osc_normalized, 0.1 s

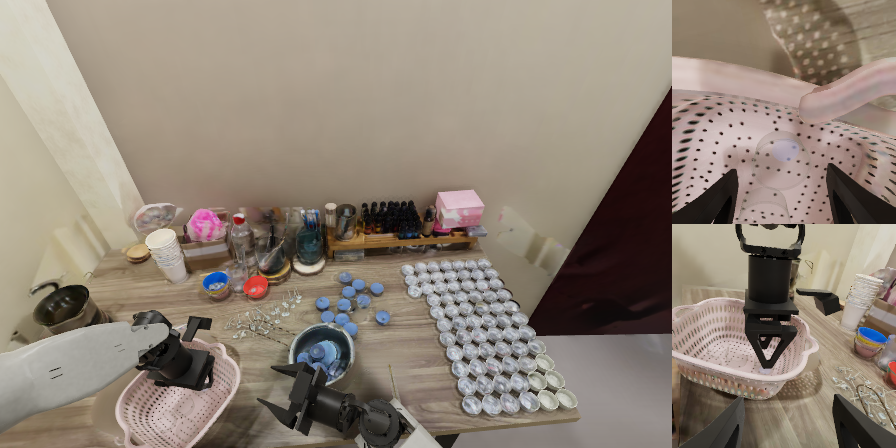R 432 191 129, 36 93 -9, 92 -33 21, 54. L 481 368 42, 9 -10 -99, -19 -98 9, 55. Base. Camera 156 58 748, 76 1 -64, 0 -100 -2

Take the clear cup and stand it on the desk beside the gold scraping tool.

[0.000, 0.000, 0.000, 0.000, 0.000, 0.000, -0.24, 0.004, -0.001, -0.012, 0.000, 0.000, 0.000, -0.25, 0.000, 0.000, 0.000]
